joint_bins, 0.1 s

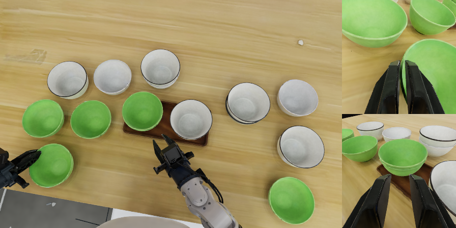R joints 5 -21 38 -41 21 43 -10, 250 27 95, 71 62 -33, 65 -76 0, 23. L joints 29 47 36 18 -28 18 -72, 176 349 54, 76 -41 -50, -32 -91 26, 5. Camera 123 -20 693, 32 5 -95, 15 -99 0

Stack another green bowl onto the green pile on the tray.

128 128 128 128 128 128 128 72 133 130 132 119 124 136 128 0
